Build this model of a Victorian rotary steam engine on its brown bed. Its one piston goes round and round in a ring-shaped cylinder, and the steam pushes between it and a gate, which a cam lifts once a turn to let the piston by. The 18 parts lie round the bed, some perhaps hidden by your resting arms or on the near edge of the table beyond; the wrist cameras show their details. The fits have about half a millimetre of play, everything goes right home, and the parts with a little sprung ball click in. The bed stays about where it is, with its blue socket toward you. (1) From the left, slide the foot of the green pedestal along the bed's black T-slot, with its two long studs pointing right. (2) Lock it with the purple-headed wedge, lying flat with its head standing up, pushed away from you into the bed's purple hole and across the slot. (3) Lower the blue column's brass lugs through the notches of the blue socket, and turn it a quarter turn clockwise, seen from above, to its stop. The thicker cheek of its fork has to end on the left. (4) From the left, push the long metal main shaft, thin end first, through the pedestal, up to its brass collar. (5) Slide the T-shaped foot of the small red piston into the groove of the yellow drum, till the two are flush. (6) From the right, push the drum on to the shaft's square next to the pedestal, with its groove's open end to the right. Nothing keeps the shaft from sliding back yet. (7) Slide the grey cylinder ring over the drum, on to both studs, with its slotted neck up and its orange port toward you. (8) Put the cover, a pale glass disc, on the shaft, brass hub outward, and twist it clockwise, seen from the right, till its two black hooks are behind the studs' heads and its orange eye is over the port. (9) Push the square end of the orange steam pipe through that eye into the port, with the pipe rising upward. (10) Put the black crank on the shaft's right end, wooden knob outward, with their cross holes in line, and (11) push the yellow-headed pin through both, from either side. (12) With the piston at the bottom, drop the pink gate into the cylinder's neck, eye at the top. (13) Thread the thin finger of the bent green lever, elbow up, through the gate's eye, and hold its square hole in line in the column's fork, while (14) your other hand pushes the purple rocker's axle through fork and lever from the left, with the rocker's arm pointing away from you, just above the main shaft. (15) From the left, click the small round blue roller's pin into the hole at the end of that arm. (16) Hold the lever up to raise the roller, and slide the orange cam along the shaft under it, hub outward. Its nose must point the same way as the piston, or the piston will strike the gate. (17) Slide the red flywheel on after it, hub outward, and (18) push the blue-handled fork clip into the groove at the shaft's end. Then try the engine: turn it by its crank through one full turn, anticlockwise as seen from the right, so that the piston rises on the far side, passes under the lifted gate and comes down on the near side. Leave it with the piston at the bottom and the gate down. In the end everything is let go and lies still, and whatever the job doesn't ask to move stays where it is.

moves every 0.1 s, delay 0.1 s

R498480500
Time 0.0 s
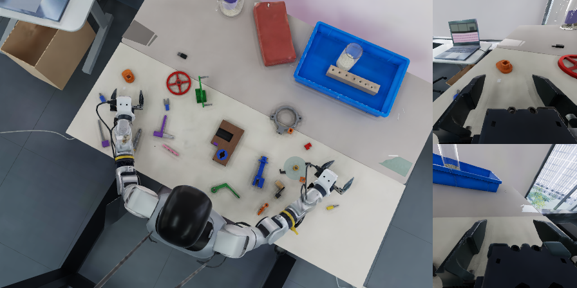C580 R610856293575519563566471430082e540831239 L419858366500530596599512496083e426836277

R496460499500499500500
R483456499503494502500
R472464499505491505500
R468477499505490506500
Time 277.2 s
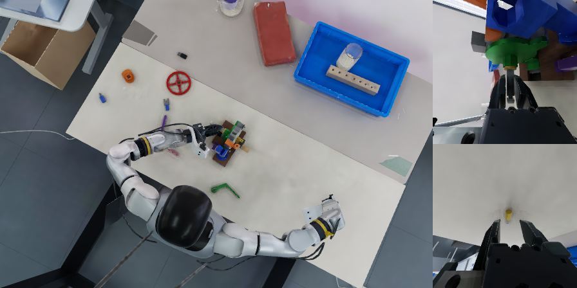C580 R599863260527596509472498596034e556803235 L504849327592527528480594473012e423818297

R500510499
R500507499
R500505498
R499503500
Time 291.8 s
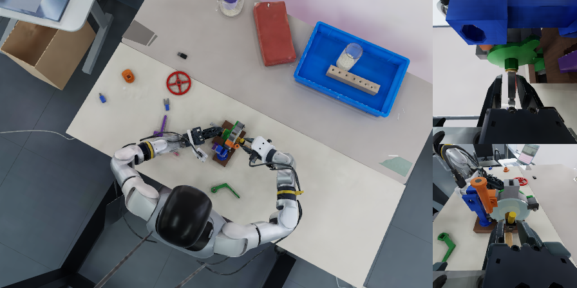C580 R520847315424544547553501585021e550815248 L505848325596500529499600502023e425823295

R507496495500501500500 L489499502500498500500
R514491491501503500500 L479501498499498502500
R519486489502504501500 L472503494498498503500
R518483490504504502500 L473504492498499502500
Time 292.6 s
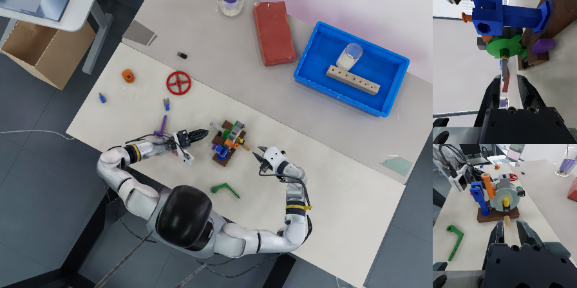C580 R534842305436549560569501573021e554807235 L491850323594516531487599489027e415815291

R520481484498522499500 L480505495481497513500
R521481485498522499500 L479506495481497514500
R522481484498522498500 L479506495480497514500
R522481485498523498500 L478505495480497514500
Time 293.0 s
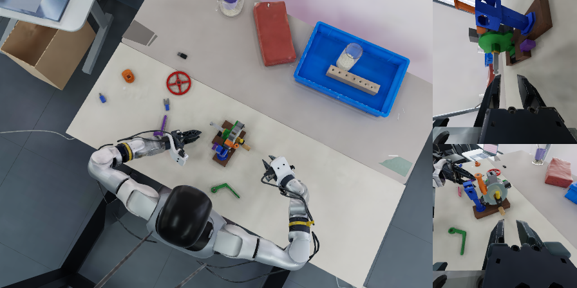C580 R542838298457555571586501551021e554794224 L484852321588538528472590466027e411807291

R522480485499523498500 L479504496481497513500
R522480486499523499500 L479504496481497513500
R515485493501515500500 L478505496481497514500
R507491500503508501500 L477505496481497514500
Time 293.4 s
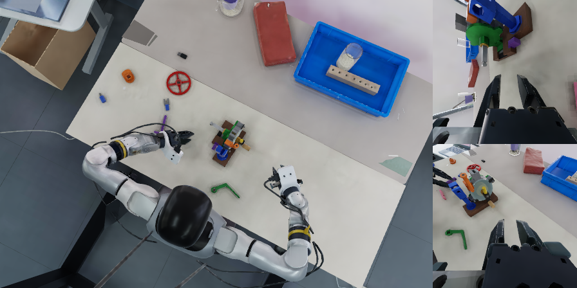C580 R549832292477560577596499529021e551779221 L477853320580557519460575447027e409801291

R503498501502503502500 L477506495481497515500
R504500500 L476507496480496515500
R504501499 L474507497481496515500
R505501499 L473506497481496515500
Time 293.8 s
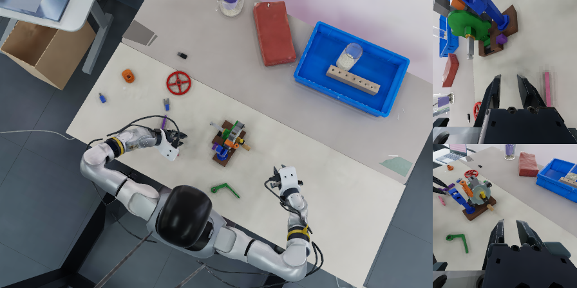C580 R549832292477558579596500527021e550777221 L470855317570572506450554432027e409797291

R504501499 L473506498481496516500
R503500500 L473506498481495516500
L480505500487495511500
L482504499489496510500
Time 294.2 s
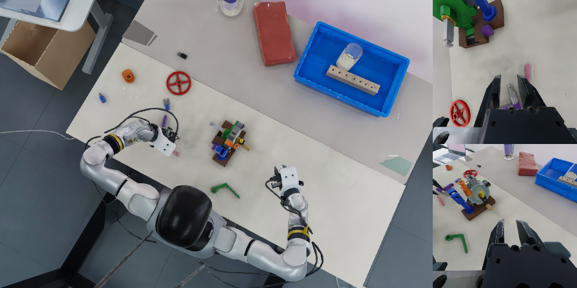C580 R550832292478558579596500526021e550777221 L464856315558581491445530422027e409796291

L483504500489497510500
L482504500489496510500
L486503501492496507500
L487503501494497506500
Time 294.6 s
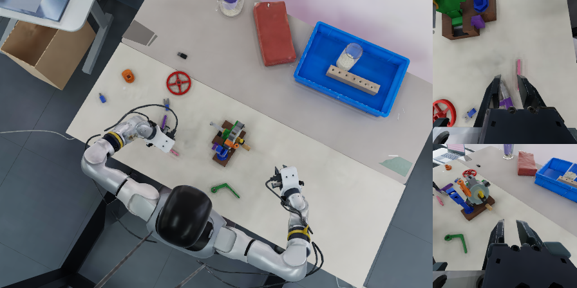C580 R550832292479558579597500526021e550777221 L460857314551584483444517419027e410796292

L488502502494497507500
L487503502493497507500
L486502501492497508500
L486503501492497507500
